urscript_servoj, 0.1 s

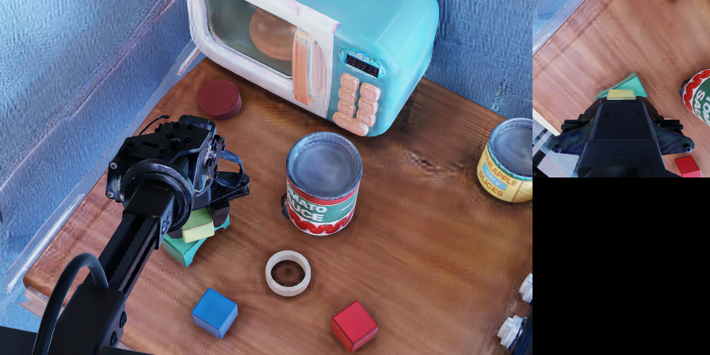R joints 22 21 14 3 48 -31, 331 144 56, 6 8 -100, 77 -63 0, 28. Camera 94 -88 781, 37 24 -89, 55 -84 0
servoj([0.3882, 0.3735, 0.2374, 0.0597, 0.8454, -0.5426])
rq_move(117)

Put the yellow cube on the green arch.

servoj([0.3976, 0.3844, 0.2118, 0.0495, 0.8492, -0.5368])
rq_move(255)
